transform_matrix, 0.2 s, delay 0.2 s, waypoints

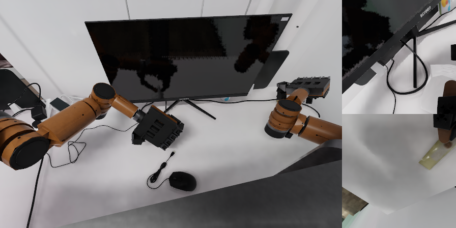R 470 -743 65, -31 -13 -94, 3 99 -15, 66, tips -96 -70 152, -114 -138 154, -90 -157 152, -37 -90 43, -19 -109 34. L 468 -61 49, 67 -19 -71, -25 -97 2, 14, tips -94 81 142, -88 102 141, -56 107 136, -37 91 42, -18 109 35. Base. Head -12 55. Camera 96 -13 705, 57 -12 -82, -21 -98 0
right matrix: -0.949 0.029 -0.313 0.470 0.074 0.988 -0.134 -0.743 0.305 -0.151 -0.940 0.065; gripper: 0.066; thumb: -0.096 -0.070 0.152; index: -0.114 -0.138 0.154; middle: -0.090 -0.157 0.152; ring: -0.037 -0.090 0.043; little: -0.019 -0.109 0.034
left matrix: 0.695 -0.254 0.673 0.468 -0.169 -0.967 -0.190 -0.061 0.699 0.018 -0.715 0.049; gripper: 0.014; thumb: -0.094 0.081 0.142; index: -0.088 0.102 0.141; middle: -0.056 0.107 0.136; ring: -0.037 0.091 0.042; little: -0.018 0.109 0.035
base: 0.000 0.000 0.000
head: -0.209 0.958

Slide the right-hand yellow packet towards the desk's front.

right matrix: -0.950 0.027 -0.312 0.469 0.072 0.988 -0.133 -0.742 0.304 -0.149 -0.941 0.065; gripper: 0.065; thumb: -0.095 -0.070 0.152; ring: -0.038 -0.091 0.042
left matrix: 0.691 -0.256 0.676 0.468 -0.169 -0.967 -0.193 -0.061 0.703 0.019 -0.711 0.071; gripper: 0.013; thumb: -0.094 0.080 0.142; index: -0.088 0.103 0.142; middle: -0.056 0.108 0.136; little: -0.019 0.109 0.035
head: -0.203 0.945
